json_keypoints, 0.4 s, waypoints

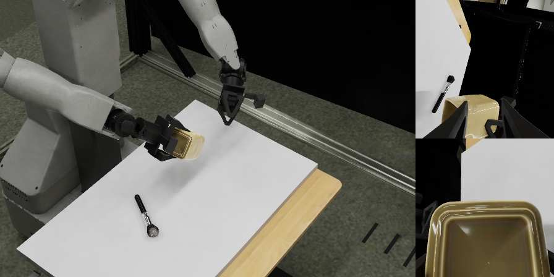R 426 -53 170, 47 64 -61, 0 -69 -72, 79. L 485 108 180, 52 -84 -15, 23 -3 97, 36. Base. Camera 1333 -1147 1581, -42 57 -70, 80 59 0
{"right": {"points": [369.5, -129.4, 243.0, 426.3, -18.6, 206.0, 426.2, -87.0, 134.0]}, "left": {"points": [422.9, 208.8, 198.0, 491.3, 106.8, 207.0, 478.4, 108.5, 152.9]}, "base": [0.0, 0.0, 0.000]}

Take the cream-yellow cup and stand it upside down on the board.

{"right": {"points": [346.3, -116.7, 239.3, 397.0, -15.3, 178.5, 408.4, -92.7, 129.3]}, "left": {"points": [420.2, 208.7, 196.3, 488.8, 106.7, 205.3, 475.4, 108.4, 150.6]}}
